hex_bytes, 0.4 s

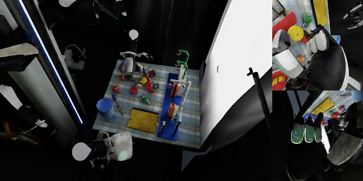R -93 702 300, -16 45 88, -93 -36 2, 64, tips 47 123 71, 58 38 85, 27 85 -4, 45 78 -12, 57 81 -32. L 38 745 639, 33 94 -2, -44 13 -89, 41, tips 36 -106 74, 40 -42 81, 18 -76 6, 34 -76 -8, 48 -75 -21. Camera 815, 0 79 61, 100 0 0

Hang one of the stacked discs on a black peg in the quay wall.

80080080080080080041180080080080080080080080080080080080080080080090D61B7EB95CA66A2EBA3800800800800800800800800800800800800800800800
